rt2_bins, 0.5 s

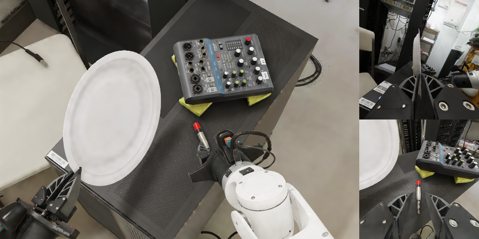R 436 -120 49, 75 12 -65, 18 -98 2, 28. L 390 141 155, 75 -67 -3, -60 -69 39, 2. Camera 111 16 902, 42 -9 -90, -21 -98 0

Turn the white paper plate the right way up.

0 128 128 128 128 128 128 169 128 122 94 32 207 114 255
